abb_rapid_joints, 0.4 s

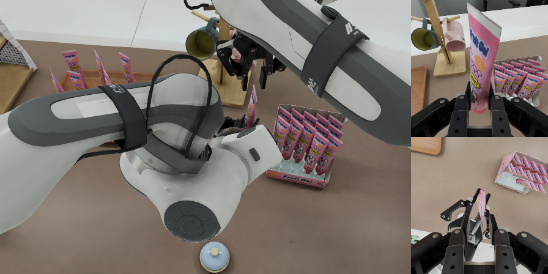R joints 67 14 -33 -72 6 83 24, 460 -24 373, 0 0 -100, 23 -97 0, 30. L joints -33 -7 -22 -129 89 151 -108, 466 -29 247, 85 -21 -49, -25 -97 -2, 24. Camera 2 2 851, 57 7 -82, 12 -99 -1
T_ROB_R: MoveAbsJ [67.1,13.8,-32.9,-71.7,6.2,83.1,24.3], vmax, fine, tool0;
T_ROB_R: g_MoveTo 29.8;
T_ROB_L: MoveAbsJ [-33.3,-6.9,-21.6,-129.4,89.2,151.5,-108.4], vmax, fine, tool0;
T_ROB_L: g_MoveTo 24.2;

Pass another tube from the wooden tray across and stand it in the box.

T_ROB_R: g_MoveTo 30.3;
T_ROB_L: MoveAbsJ [-33.3,-7.2,-21.7,-130.1,89.4,151.2,-108.7], vmax, fine, tool0;
T_ROB_L: g_MoveTo 0.0;
